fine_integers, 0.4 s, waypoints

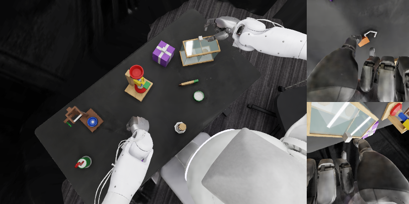R 515 -441 174, 33 37 -87, -74 67 0, 38, tips -48 -73 200, -46 -120 199, -22 -77 98, -3 -78 93, 16 -85 82. L 426 128 56, 21 27 -94, 78 -62 0, 38, tips -50 69 198, -50 114 197, -28 75 100, -8 77 94, 9 86 86. Camera 335 103 996, 14 -13 -98, -69 -72 0
51499,-44055,17411,-10699,24263,2916,3804,-4763,-7293,19984,-4560,-11955,19917,-2225,-7690,9848,-265,-7802,9322,1600,-8493,8244,42617,12836,5597,-26598,-12799,-4694,3781,-5050,6895,19835,-5043,11440,19727,-2756,7475,9963,-775,7658,9400,935,8589,8603

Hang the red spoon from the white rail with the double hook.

51499,-44055,17411,-10696,24268,2923,4028,-4752,-7315,19978,-4549,-11925,19911,-2226,-7690,9847,-269,-7809,9314,1600,-8493,8244,42611,11647,2566,-26788,-12460,-4776,4014,-5007,6981,19812,-5038,11427,19724,-2756,7475,9963,-771,7652,9407,935,8590,8602
